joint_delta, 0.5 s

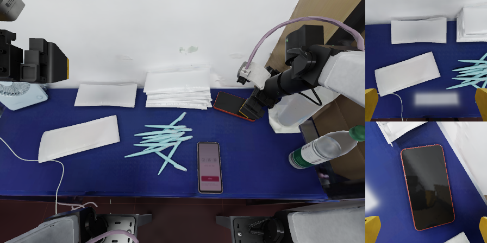R joints -3 94 66 -40 -15 -60, 372 -209 117, 37 25 -89, 82 -53 20, 94. L joints 12 76 99 -85 6 12, 270 273 328, 48 0 -88, -1 -100 -1, 94. Camera 54 2 549, 46 1 -89, 1 -100 -1

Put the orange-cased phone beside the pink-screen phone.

R488562520514461395500
